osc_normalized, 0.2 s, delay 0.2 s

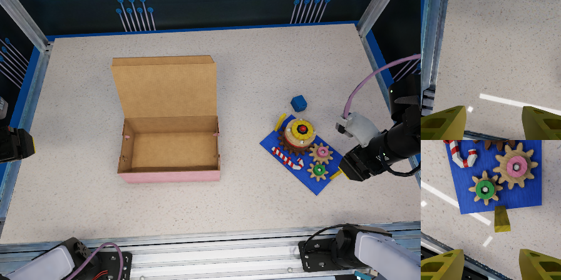R 183 -325 138, 9 9 -99, 53 -85 -3, 43. L 230 414 196, 28 8 -96, 21 -98 -2, 44. Camera -1 6 696, 42 -1 -91, -5 -100 -1

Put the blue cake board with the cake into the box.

[0.008, 0.001, -0.050, -0.002, 0.002, -0.006, 0.04, 0.002, -0.001, -0.001, 0.008, 0.006, -0.004, 0.04]
